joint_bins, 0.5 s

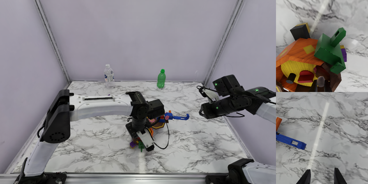R joints 20 59 54 -54 3 3, 247 -317 186, 51 14 -85, 27 -96 1, 29. L joints -68 127 112 -71 -9 82, 191 -7 90, 18 0 -98, -50 86 -9, 12. Camera -174 1 659, 77 -1 -64, 0 -100 1

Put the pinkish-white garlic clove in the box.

128 128 128 128 128 128 81 128 129 130 127 128 128 21
